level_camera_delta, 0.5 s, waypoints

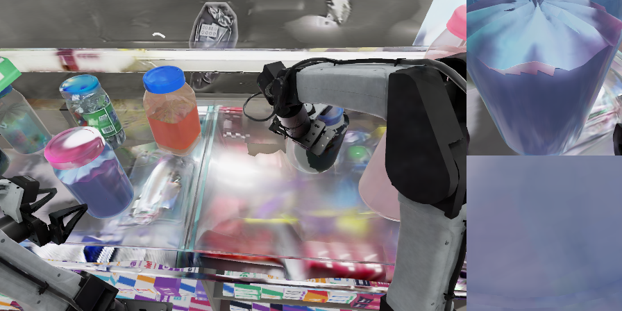R 165 452 481, 38 84 38, 72 -1 -69, 98. L -386 457 312, 42 33 84, 89 0 -45, 98. Camera 568, -3 72 69, 100 4 0

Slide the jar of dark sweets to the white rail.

R570495545503504495501 L500500500
